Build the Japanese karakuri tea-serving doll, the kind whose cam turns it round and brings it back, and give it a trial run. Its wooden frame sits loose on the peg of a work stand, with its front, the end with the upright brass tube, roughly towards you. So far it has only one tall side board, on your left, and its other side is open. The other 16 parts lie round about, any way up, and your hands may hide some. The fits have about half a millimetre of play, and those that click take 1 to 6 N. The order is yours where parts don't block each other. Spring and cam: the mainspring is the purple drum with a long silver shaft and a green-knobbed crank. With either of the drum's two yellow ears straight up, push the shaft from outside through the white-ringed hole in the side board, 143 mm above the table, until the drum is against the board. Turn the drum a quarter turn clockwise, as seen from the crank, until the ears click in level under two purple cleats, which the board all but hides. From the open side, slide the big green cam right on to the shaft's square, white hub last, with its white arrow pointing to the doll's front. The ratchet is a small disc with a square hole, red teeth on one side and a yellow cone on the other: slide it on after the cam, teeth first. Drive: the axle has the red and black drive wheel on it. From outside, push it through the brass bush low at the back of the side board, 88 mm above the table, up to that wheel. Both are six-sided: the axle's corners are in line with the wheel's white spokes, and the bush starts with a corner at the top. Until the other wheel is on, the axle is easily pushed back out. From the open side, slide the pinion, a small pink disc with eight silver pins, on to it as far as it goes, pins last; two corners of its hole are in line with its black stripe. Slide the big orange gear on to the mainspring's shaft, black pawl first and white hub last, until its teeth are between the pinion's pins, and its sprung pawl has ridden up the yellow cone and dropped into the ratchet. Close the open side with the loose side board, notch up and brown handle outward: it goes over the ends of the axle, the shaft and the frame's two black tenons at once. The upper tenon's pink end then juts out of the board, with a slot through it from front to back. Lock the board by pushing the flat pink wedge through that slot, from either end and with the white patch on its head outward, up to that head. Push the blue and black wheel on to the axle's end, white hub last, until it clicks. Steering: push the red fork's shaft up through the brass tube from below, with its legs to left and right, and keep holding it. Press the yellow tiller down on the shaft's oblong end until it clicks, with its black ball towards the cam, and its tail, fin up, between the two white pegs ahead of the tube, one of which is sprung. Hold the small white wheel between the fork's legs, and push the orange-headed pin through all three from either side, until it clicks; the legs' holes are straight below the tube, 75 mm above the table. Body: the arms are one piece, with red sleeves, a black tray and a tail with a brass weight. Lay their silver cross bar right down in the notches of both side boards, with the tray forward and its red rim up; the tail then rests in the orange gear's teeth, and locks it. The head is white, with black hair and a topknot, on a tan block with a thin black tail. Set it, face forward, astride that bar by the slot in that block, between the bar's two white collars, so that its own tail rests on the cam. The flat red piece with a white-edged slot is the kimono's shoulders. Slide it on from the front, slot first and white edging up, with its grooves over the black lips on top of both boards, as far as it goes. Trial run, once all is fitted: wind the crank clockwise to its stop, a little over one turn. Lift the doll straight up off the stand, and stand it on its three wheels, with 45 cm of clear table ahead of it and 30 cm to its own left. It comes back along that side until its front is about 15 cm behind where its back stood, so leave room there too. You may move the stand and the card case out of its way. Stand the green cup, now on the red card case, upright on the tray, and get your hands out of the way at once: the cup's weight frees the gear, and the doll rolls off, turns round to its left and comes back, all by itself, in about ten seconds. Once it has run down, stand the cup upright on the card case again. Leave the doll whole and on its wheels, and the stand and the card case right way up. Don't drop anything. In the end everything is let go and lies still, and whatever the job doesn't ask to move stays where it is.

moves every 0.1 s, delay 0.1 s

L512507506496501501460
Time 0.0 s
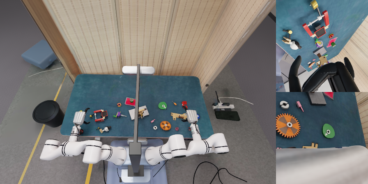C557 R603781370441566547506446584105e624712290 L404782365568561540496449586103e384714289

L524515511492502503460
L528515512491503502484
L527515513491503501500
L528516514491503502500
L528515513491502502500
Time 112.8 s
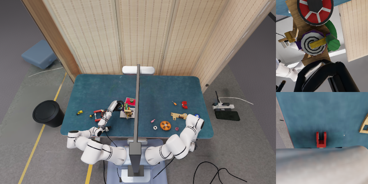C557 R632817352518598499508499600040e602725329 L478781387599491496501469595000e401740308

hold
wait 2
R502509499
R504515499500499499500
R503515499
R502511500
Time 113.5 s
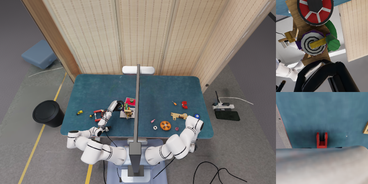C557 R633821352519598499507500600040e602728327 L478781387599491496501469595000e401740308

R501510500
R501509499
R501508500
R501507500
R501507500
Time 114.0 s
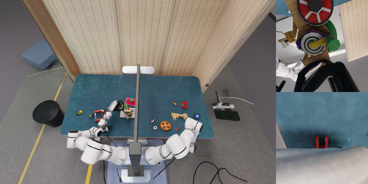C557 R634825352519598499506500600040e602731325 L478781387599491496501469595000e401740308

R501505499
R500503499
R500501500500500500488
R500501500500500500488
hold
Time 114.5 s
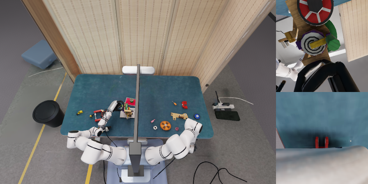C557 R634826352519598499506499600030e602732325 L478781387599491496501469595000e401740308

hold
hold
hold
R500502500500500500474
R501503500500500500474
R501502499500500500482
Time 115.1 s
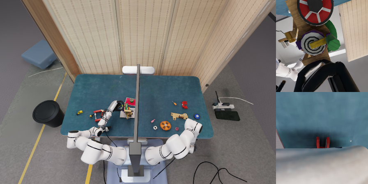C557 R635826352520598500506499600022e602732325 L478781387599491496501469595000e401740308

R500502498499500501482
R499502498499500501482
R499502498
R498502498
R498502498
R499502498
R499502498
R499502499
R499502499
R498490499
R497477500
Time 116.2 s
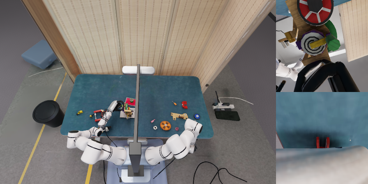C557 R634826351518598498506501600022e601730326 L478781387599491496501469595000e401740308

R492471507497499498490
R486474511494497497490
R476483515492496498490
R473488517489496497490
R477493514492497498490
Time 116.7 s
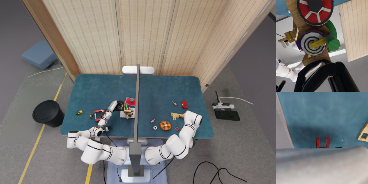C557 R627816355523597488502512599022e598718334 L478781387599491496501469595000e401740308

R478494514492497498490
R474495515489496497490
R470494521491495498490
R472496518490496498490
R471496518489496497490
